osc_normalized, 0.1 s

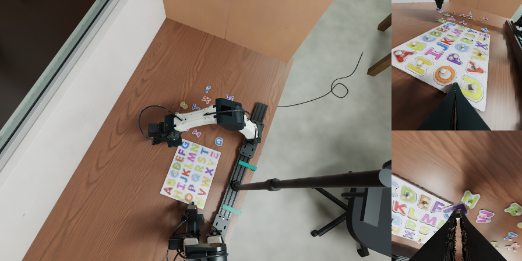R 364 -83 66, 5 4 -100, 58 -82 0, 8. L 155 165 19, 34 -81 -47, -89 -44 13, 0. Camera 166 119 1115, 11 -27 -96, -92 -39 0

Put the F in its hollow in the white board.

[-0.028, 0.029, -0.017, -0.009, 0.006, 0.110, 1.00, -0.001, 0.003, 0.000, 0.000, 0.000, 0.000, 1.00]
